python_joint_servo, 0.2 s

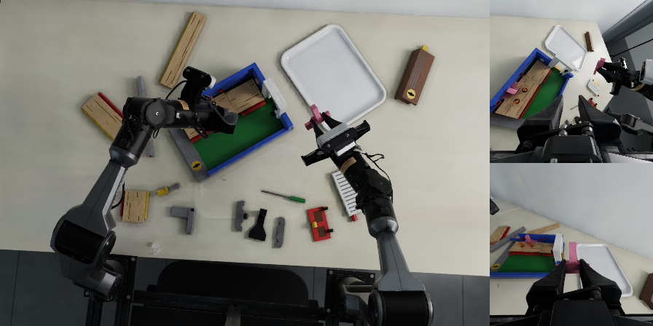R joints 4 88 -42 -70 -27 51, 395 -181 191, 76 48 -44, 55 -83 6, 26. L joints -19 106 -93 -40 62 15, 381 30 244, 20 -65 -73, -43 -73 53, 29. Camera 127 -26 1315, 14 1 -99, 7 -100 0
right.servo_j([0.073, 1.528, -0.728, -1.220, -0.470, 0.883])
right.gripper.move(0.026)
left.servo_j([-0.338, 1.847, -1.627, -0.705, 1.074, 0.261])
left.gripper.move(0.029)

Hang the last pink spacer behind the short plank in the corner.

right.servo_j([0.058, 1.528, -0.675, -1.359, -0.668, 0.854])
right.gripper.move(0.000)
left.servo_j([-0.435, 1.987, -1.773, -0.866, 1.102, 0.321])
left.gripper.move(0.030)
